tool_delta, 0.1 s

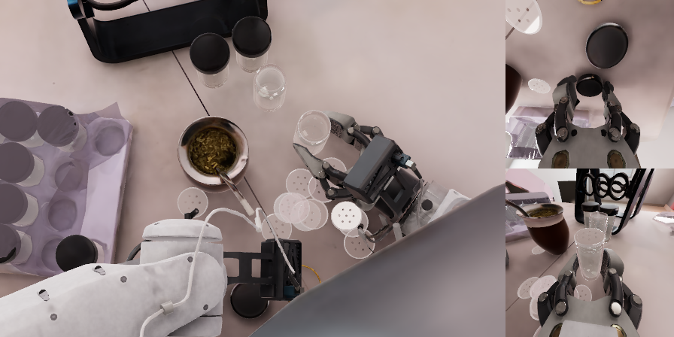R 70 931 189, -80 7 59, 59 -1 81, 42. L -68 963 10, 0 100 0, 0 0 -100, 45. Camera 978, 0 99 15, 100 0 0

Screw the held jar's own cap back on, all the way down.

R500500500500500500484 L500501493500500500485
